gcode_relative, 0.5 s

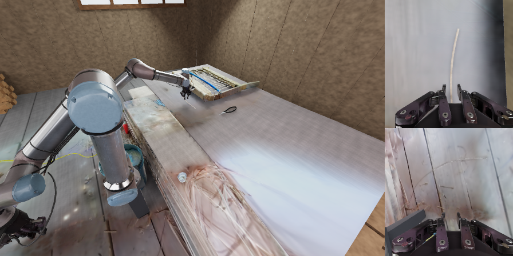R -360 -374 193, 3 0 -100, -97 25 -3, 32. L 824 439 59, 0 0 -100, 100 -6 0, 32. Camera 60 -872 919, 41 64 -65, 84 -54 0

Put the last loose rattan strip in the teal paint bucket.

T1 G91 G1 X0.0 Y0.0 Z0.0 A0.0 B0.0 C0.0 S31.9
T2 G91 G1 X-0.2 Y-0.4 Z-1.7 A0.2 B0.2 C0.0 S14.6
